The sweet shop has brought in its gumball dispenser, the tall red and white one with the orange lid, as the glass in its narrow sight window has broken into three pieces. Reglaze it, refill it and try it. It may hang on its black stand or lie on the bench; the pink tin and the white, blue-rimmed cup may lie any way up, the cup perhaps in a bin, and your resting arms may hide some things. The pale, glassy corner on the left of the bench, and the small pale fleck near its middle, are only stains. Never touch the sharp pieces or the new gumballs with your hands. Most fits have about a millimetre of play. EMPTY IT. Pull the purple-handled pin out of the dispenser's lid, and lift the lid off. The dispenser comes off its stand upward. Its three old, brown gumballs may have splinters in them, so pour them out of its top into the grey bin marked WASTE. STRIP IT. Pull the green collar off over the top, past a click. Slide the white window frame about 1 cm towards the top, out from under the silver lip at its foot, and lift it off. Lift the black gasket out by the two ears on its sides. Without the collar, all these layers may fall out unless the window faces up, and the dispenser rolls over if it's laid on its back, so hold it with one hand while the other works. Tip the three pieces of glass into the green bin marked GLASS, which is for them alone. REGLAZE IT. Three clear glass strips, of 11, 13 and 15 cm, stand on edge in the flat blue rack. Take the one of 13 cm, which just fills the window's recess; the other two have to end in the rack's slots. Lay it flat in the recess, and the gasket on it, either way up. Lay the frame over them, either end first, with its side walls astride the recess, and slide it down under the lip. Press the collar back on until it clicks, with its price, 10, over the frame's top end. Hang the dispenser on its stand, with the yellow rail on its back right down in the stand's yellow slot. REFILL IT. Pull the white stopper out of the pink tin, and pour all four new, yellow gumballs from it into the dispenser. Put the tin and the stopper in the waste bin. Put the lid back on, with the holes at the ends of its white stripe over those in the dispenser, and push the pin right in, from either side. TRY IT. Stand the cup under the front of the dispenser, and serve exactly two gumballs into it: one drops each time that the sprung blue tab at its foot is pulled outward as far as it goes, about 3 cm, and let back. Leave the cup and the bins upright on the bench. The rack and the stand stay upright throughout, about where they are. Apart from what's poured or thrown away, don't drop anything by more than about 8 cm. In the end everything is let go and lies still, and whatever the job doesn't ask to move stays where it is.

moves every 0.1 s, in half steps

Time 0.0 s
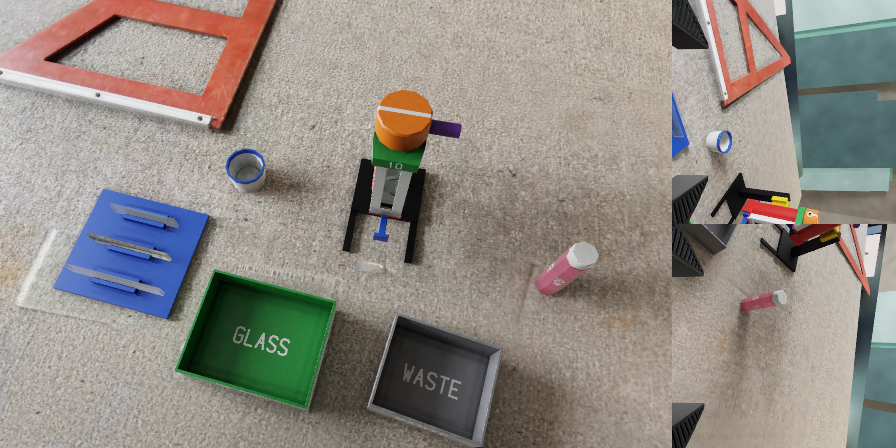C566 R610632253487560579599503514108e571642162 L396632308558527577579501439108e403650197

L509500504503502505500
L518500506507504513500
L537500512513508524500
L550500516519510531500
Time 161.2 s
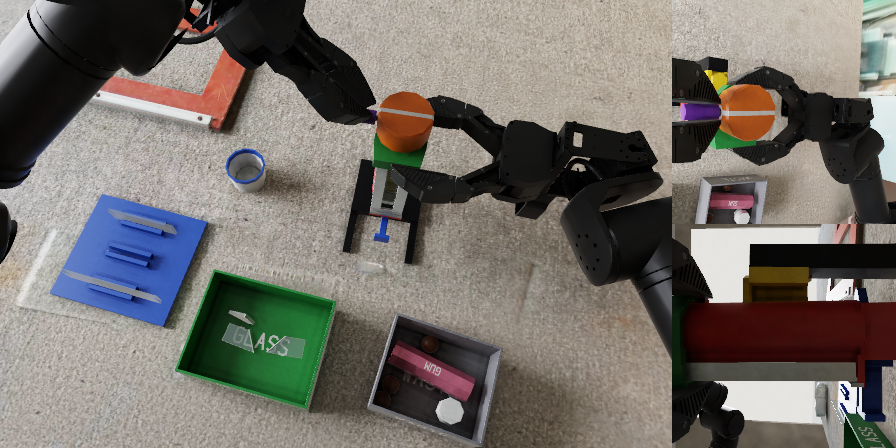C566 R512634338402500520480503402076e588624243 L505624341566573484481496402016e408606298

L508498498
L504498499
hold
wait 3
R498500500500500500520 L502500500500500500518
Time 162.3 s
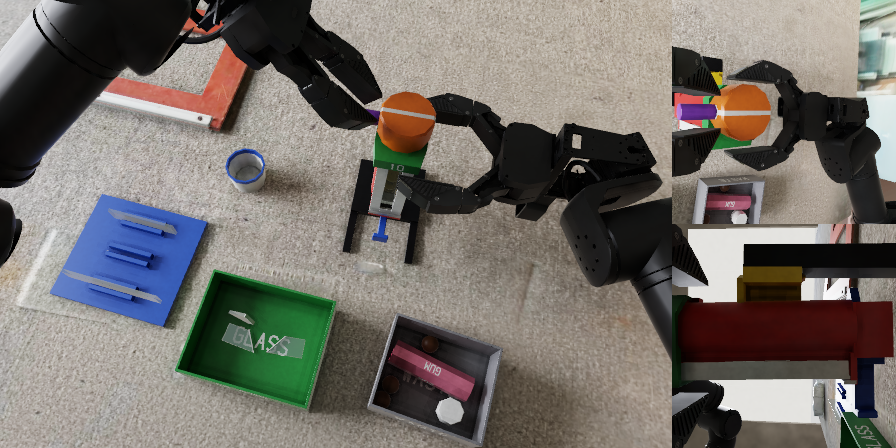C566 R512635338402501519481502402095e589624242 L506624341566573483480496402032e409606299

R541490493 L465468508
R568492492 L443458518505504503500
R581492489 L429458521509510506500
R568492492 L434504524524522515506
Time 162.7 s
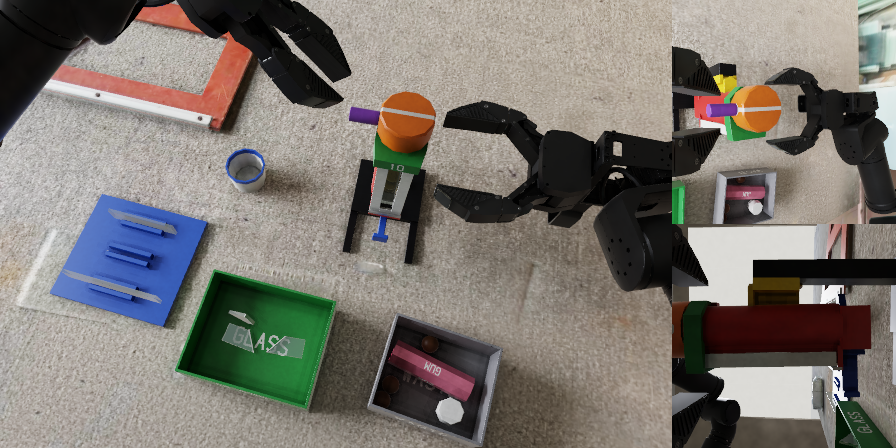C566 R524635335402501519481502402095e592623240 L496616343563576484473502404033e404601299

R549492498 L447548520534532523506
R522490499 L452580512539542528514e476484495
R511490502 L446584516543546530511e474484493
R502490502 L441586521544546534517
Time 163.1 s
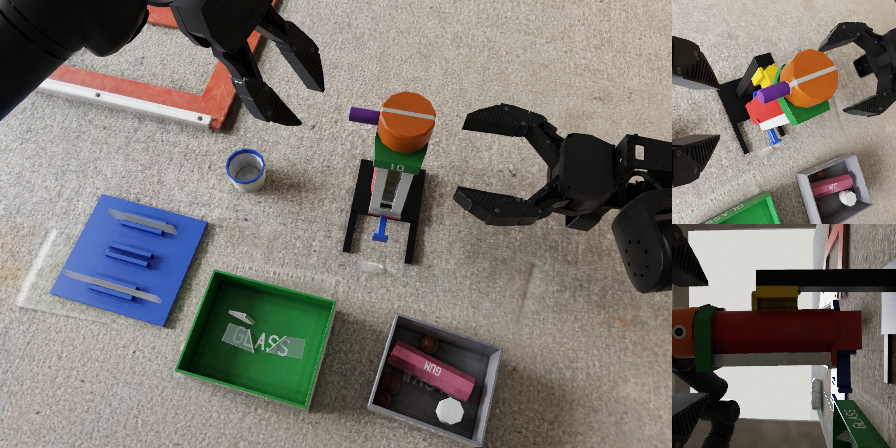C566 R529636334402501519481502402095e593623239 L487630347543590493443521421046e400598297

R502490502 L445588518544546534512
R500490502 L444586514544546532517
R500492502 L444586514544548532512
R500494502 L445588512542548532517
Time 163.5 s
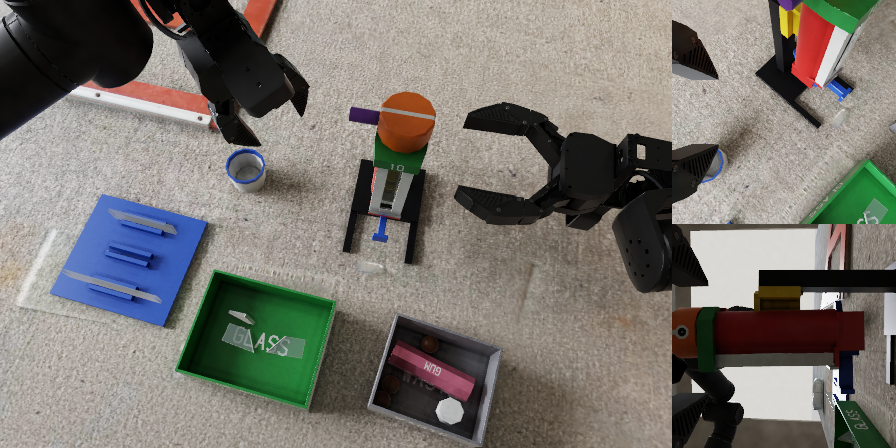C566 R529635334402501519481502402095e593623239 L476647351522596515415527455064e396599295

R500496502 L445588512542548532512
R500496502 L445586510542546532515
L448584507541544530510
R500496500 L456574505534540525507
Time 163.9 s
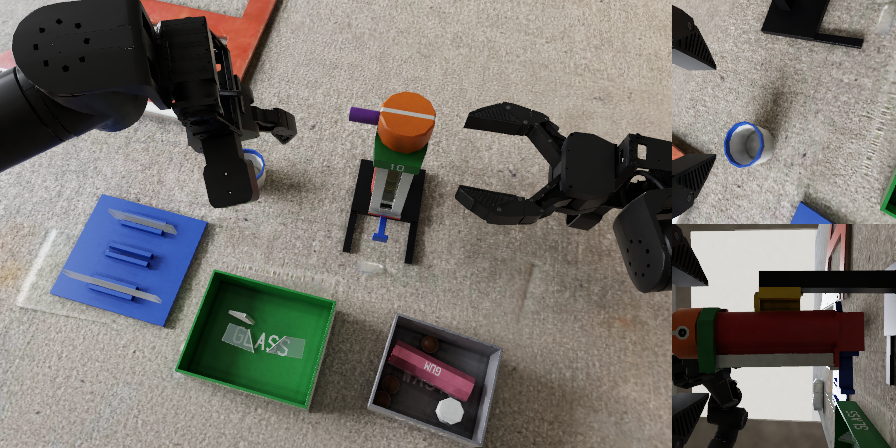C566 R529635335402501520480502402095e593622239 L467662355511591540401515493080e390601292

R498496500 L460566503530536524500
L466552503525528519500
L471546498517522515500
L476532501513514512500
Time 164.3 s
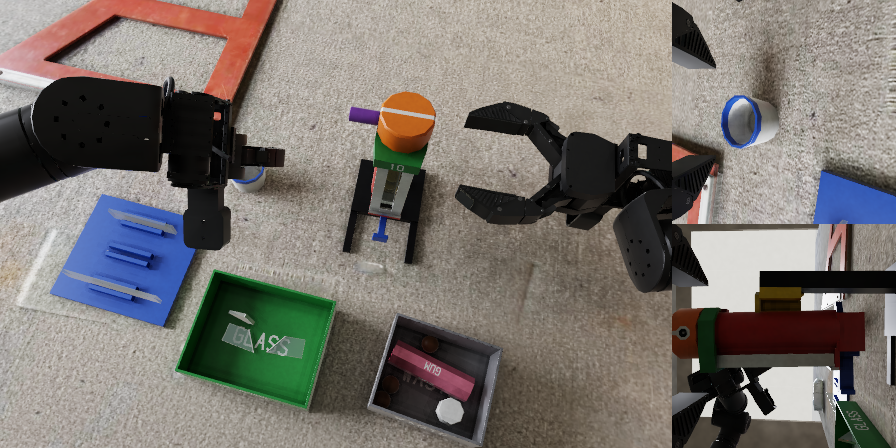C566 R529635335402500520480502402095e593622239 L462672357510584554401502514081e386603288

L481524498508510509500
Re506490501 L489512498503504503500
Re506490501 L489508498
R502504500 L492504500
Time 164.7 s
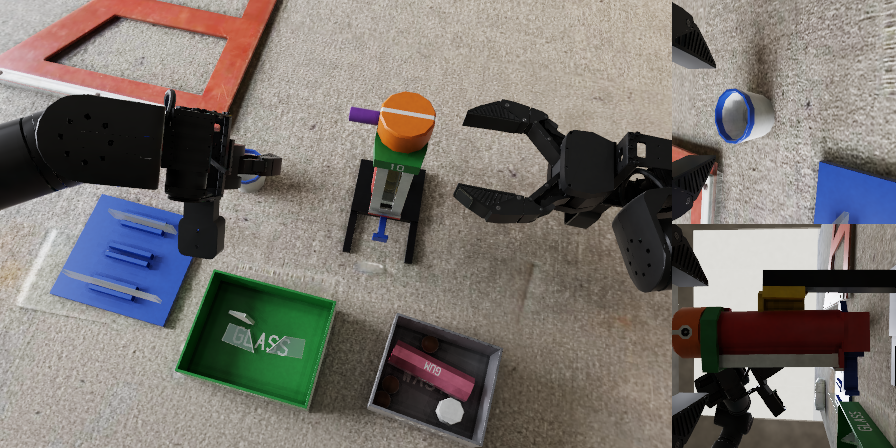C566 R528634335402500519481503402095e594621239 L461673356510583555402500518081e385603288

R504504501 L492504500
R504502501 L492504500
L492504500
L494502501
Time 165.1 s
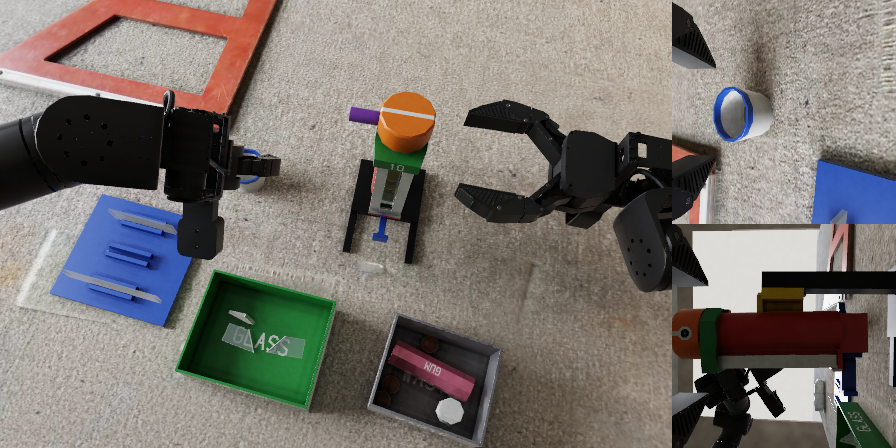C566 R529634335402500520480503402095e594621239 L461674356510583555402500517081e385604287

L496500501
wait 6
L499520504
L500538508
L502558510
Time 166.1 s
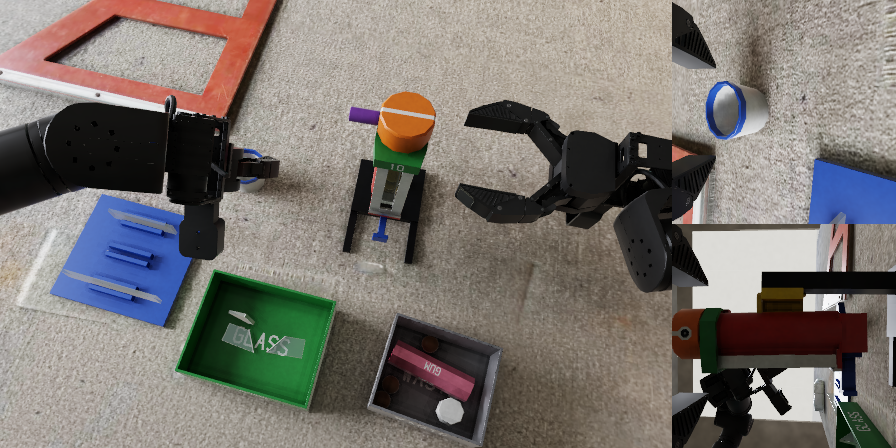C566 R529634335402500520480503402095e594621239 L460678358509583556401500517081e385605287

L504562511
L502554508
L499544506
L501524504498500500464
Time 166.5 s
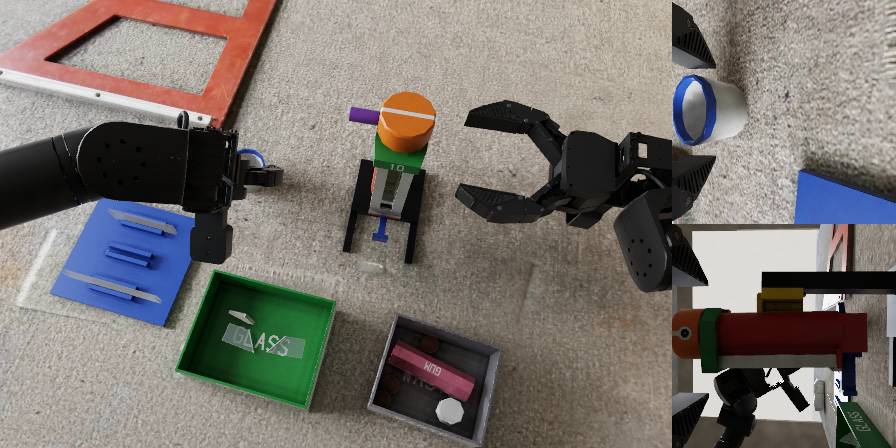C566 R529634335402500520480503402095e594621239 L460688360509583555401500517078e388608288

L502510500498500500464
L504500499500500500470
L502500500500500500484
L502500502500500500484
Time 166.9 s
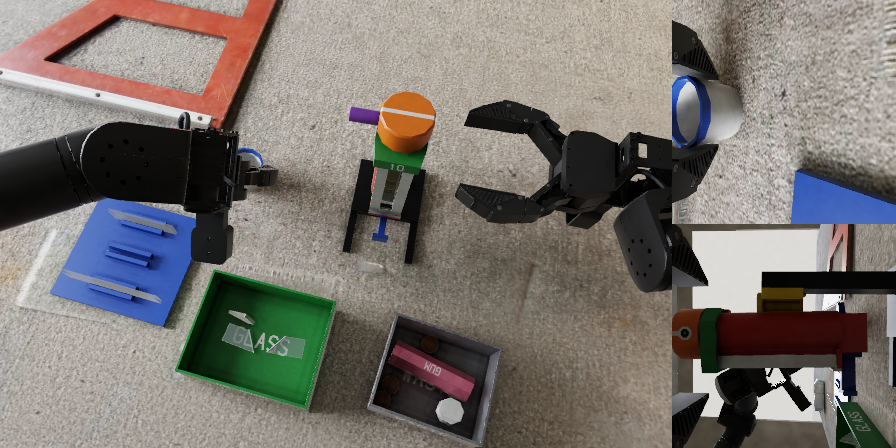C566 R529634335402500520480503402095e594621239 L460689360509583555401499516062e388608288

L504500501500500500484
hold
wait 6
L500478500
L498456500
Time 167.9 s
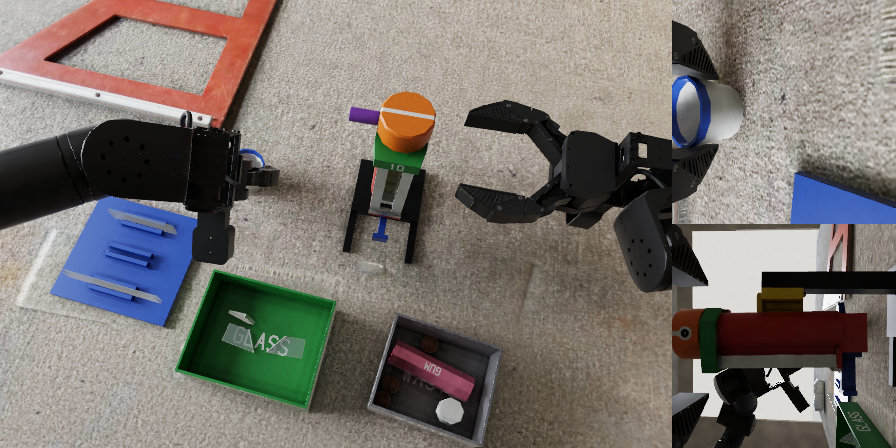C566 R529634335402500520480503402095e594621239 L460687359508584554401499517062e388608288

L499430484
L499420465
L505426429
L509432406504502499490
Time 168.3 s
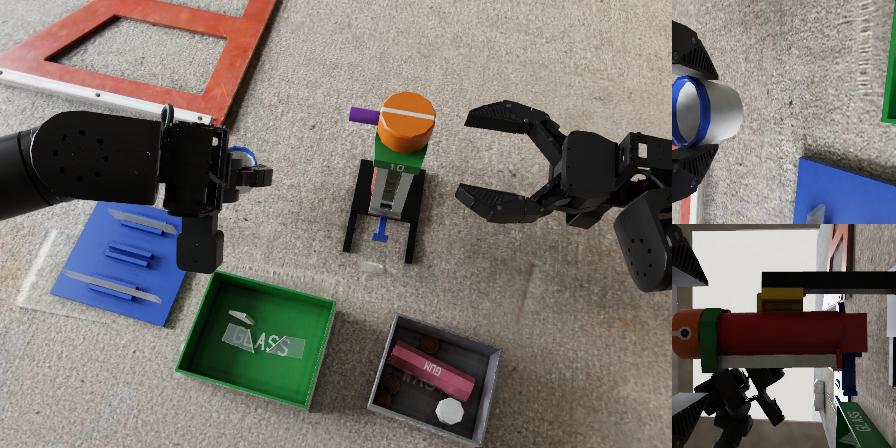C566 R529634335402500520480503402095e594621239 L460673349508583555401499516062e383604286

L535454394
L557472396502506500490e507528496
L585502410500506498490e542552515
L602524431
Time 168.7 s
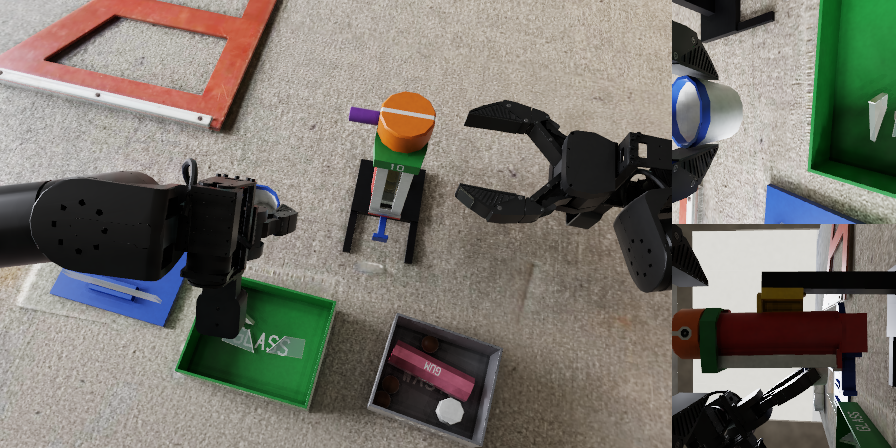C566 R529634335402500520480503402095e594621239 L472669331509583556402499517062e387610286

L608536440500504498490
L606542442
L605544447498504500490
L603544447
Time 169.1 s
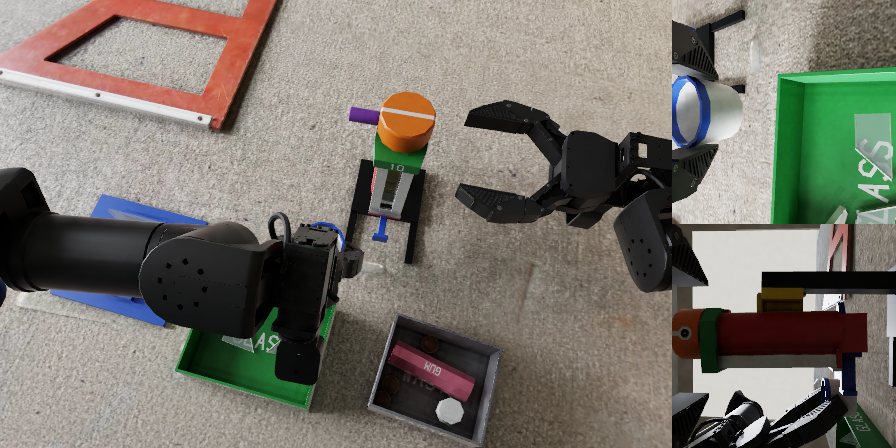C566 R529634335402500520480503402095e594621239 L495677320511583555402500520062e405621291

L590538454
L579534458500502500490
L556526474
L537520482
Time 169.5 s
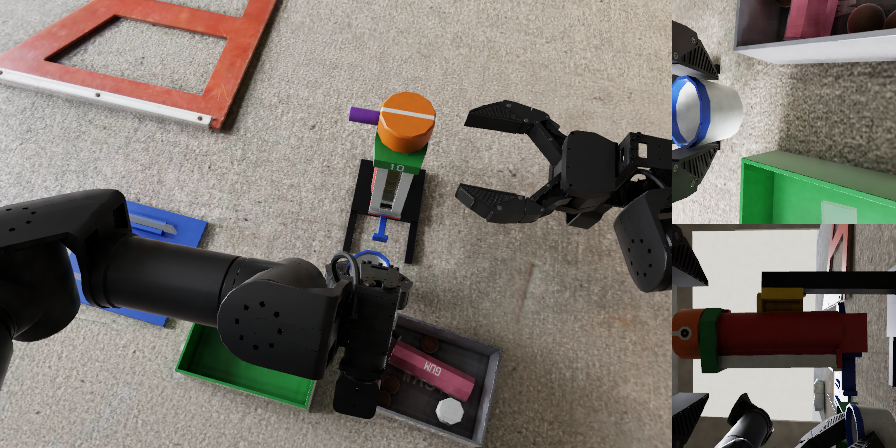C566 R529634335402500520480503402095e594621239 L509682312512583555402500521062e420627292

L515508493
L503502497e507494505
Le501490506
hold
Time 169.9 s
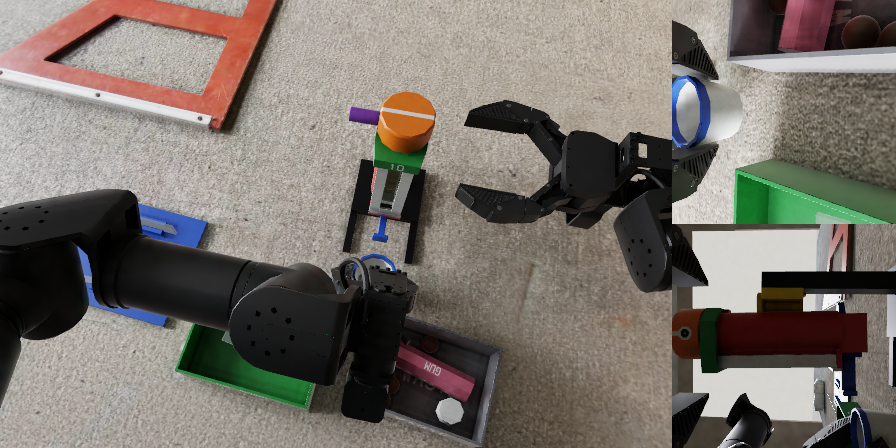C566 R529634335402500520480503402095e594621239 L511683312511583555402499521062e422627292

hold
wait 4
L505510522
L509518541
L509518561
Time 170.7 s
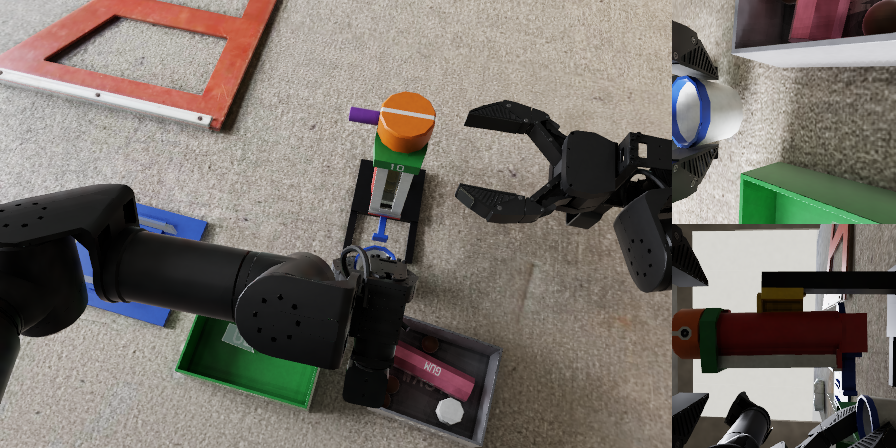C566 R529634335402500520480503402095e594621239 L512686317512583555402500521062e423626293

L513514571
L512506575
L511500571
L509502553
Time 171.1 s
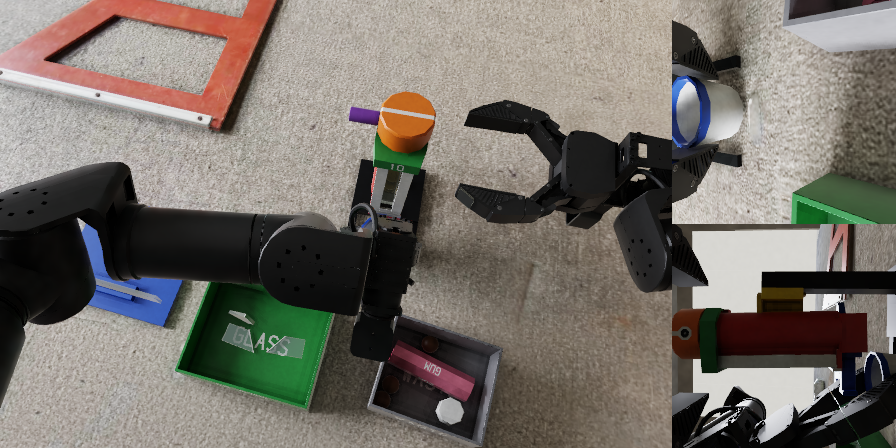C566 R529634335402500520480503402095e594621239 L514688330511583555402499521062e425622295

L506506540
L504504518
L501500506
hold
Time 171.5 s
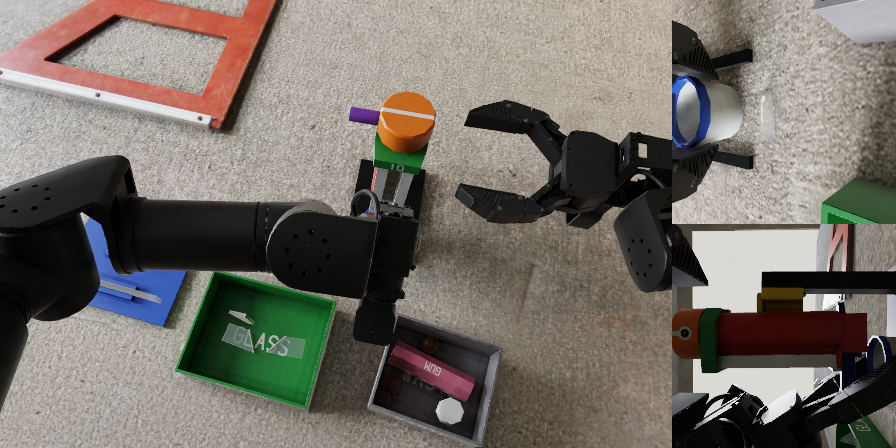C566 R529634335402500520480503402095e594621239 L514688334511582555402499521062e426622295

hold
hold
hold
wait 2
L500500500498500500515
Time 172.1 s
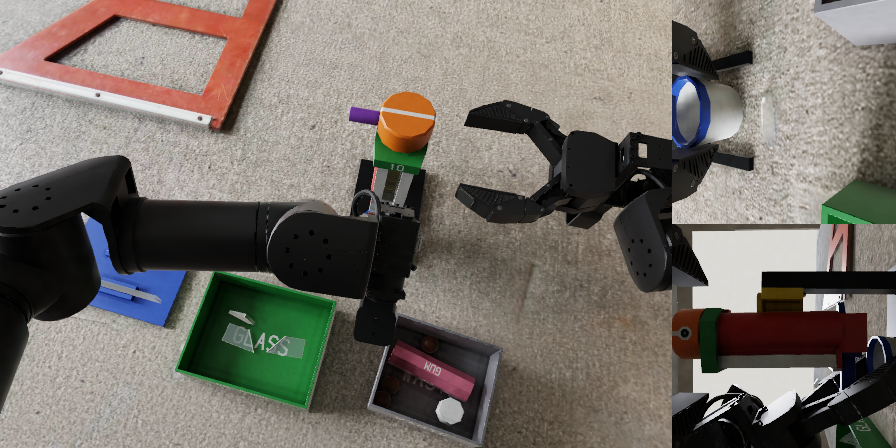C566 R529634335402500520480503402095e594621239 L515688334511583555402499521062e427622295

L500500500498500500515
L500498502500500500513
L500500500502500500506
L498484490
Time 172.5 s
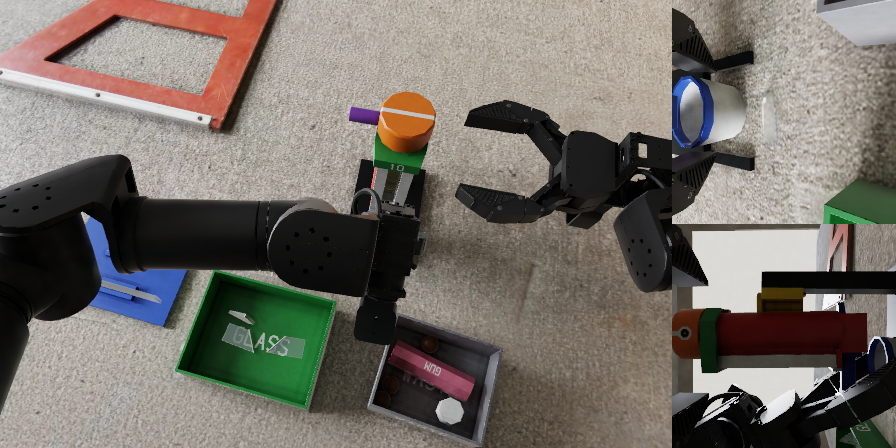C566 R529634335402500520480503402095e594621239 L515688333511583555402499521076e426621296

L495468478
L494444462
L492426453
L493426448506500499485
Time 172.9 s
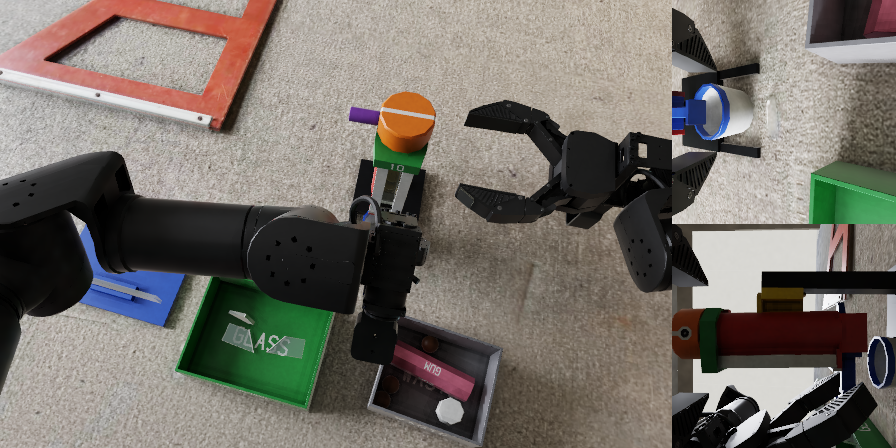C566 R529634335402500520480503402095e594621239 L513676325510582556402498520074e425620296

L491434451512500497485
L496454460510502498473e496480509
L496472470506500499480e498476511
L494486489504500501487
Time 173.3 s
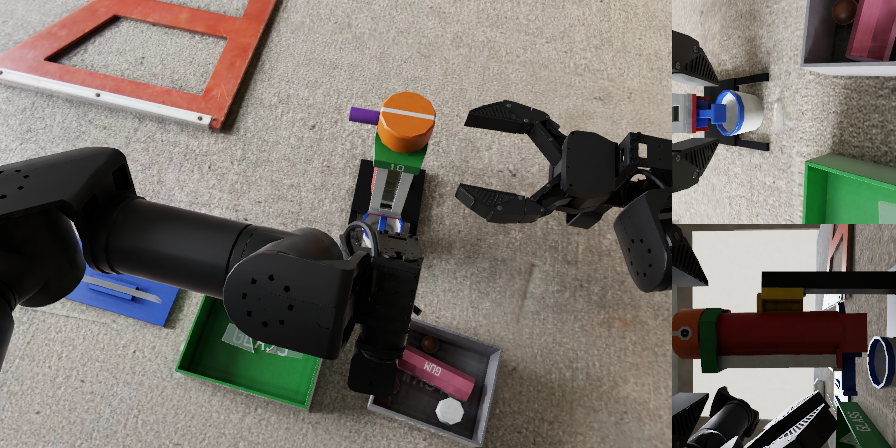C566 R529634335402500520480503402095e594621239 L512668318511579560402499520049e424617297

L497498497500500500495
hold
hold
hold
L500512508
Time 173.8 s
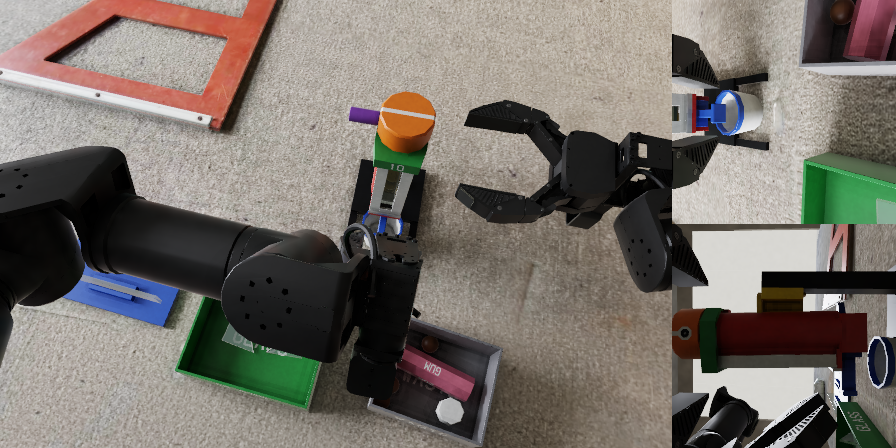C566 R529634335402500520480503402095e594621239 L512668318512579560402499520046e424617298

L501522514
L500530520
L501534522e501490504
L498530521e501486506
